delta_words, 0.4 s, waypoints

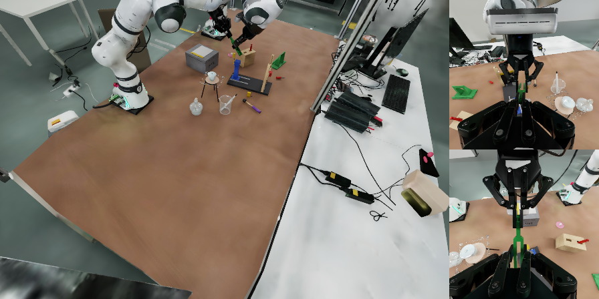R 107 608 1194, -47 80 38, 61 -1 79, 27. L 66 565 1226, 61 62 -50, -64 1 -77, 10. Camera 876, 5 81 58, 100 -7 0

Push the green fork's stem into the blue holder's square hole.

R close 26 L right 0 tipaway 0 close 10
